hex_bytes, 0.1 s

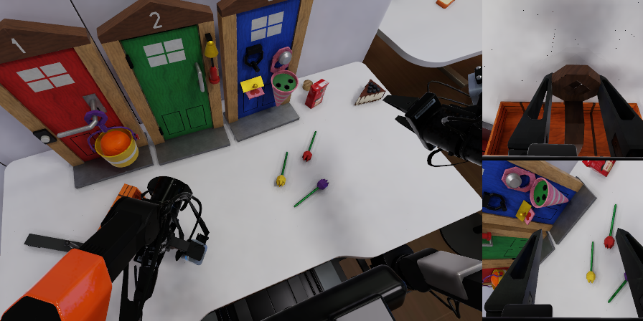R 296 403 335, -31 50 81, 69 70 -17, 60. L -191 638 130, -22 97 7, -31 0 -95, 38. Camera 677, 0 88 48, 100 0 0

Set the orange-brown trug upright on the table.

80080080080080080059D7E280578C800800800FFF
